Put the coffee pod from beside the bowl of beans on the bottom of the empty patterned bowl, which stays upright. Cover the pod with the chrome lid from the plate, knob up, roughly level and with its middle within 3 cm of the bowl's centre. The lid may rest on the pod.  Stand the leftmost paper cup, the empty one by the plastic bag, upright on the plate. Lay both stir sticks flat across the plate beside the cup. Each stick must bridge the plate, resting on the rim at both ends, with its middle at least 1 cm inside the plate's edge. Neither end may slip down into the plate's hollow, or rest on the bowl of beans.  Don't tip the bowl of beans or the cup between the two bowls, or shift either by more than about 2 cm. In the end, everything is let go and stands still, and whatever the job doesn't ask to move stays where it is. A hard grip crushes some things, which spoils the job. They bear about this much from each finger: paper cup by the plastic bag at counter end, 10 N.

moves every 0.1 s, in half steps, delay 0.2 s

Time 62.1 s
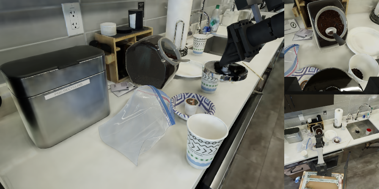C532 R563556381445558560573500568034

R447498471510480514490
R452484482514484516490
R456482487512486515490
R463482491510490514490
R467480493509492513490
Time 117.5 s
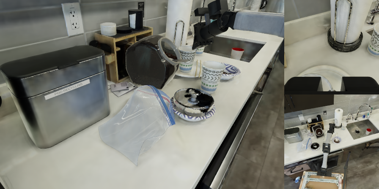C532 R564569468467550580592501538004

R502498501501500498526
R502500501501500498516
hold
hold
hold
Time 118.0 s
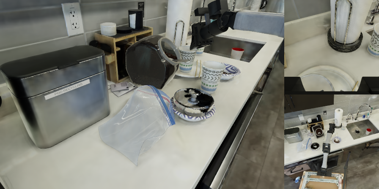C532 R564569468467550580592501538030

hold
R501476498504500500500
R501450498508500503500
R504412493513500506500
R507372485517498506500
R521366447513498506500
R539368409508498503500
R551390378502498501500
R552400377502498501500
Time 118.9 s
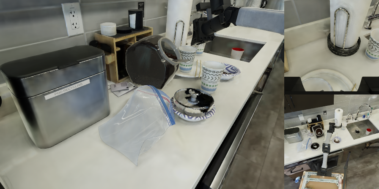C532 R565563465467548581593500538030

R542422396502498501500
R534444415500498500500
R528462433
R526472441
R518472457
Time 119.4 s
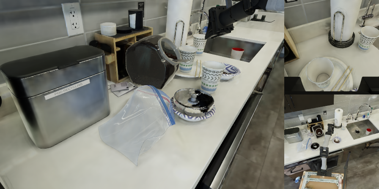C532 R573551446467549581593500538030

R512466470
R508462479
R507462481
R507462481
R507462481
R508466484
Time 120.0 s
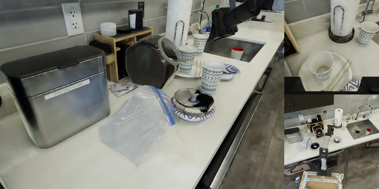C532 R575552442467551580593500538030

R505476489
R503496495
R500510500
R497514501
R496510502
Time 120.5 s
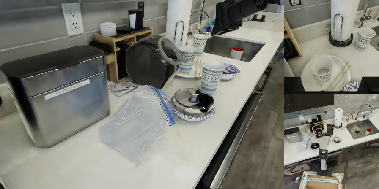C532 R576546439467548581593500538030

R498508503
R497508505
R497506505
R497506505
R498506506
R500506504
R500504504
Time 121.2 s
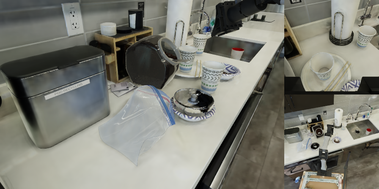C532 R576547439466549581592500538030

hold
R499496502
R499496502
R499496502
R499496502
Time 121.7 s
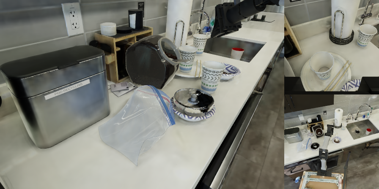C532 R576548439467550580592500538030

hold
hold
R499496502
hold
hold
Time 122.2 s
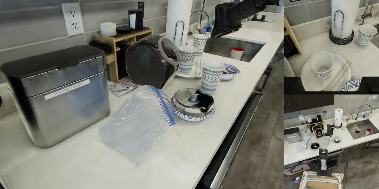C532 R576548439467550580592500538030

R501496503
R501496503
hold
hold
hold
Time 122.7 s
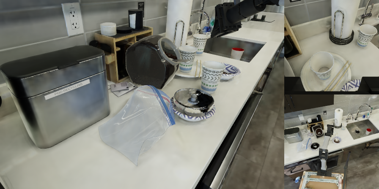C532 R575548439467550580592500538030

done
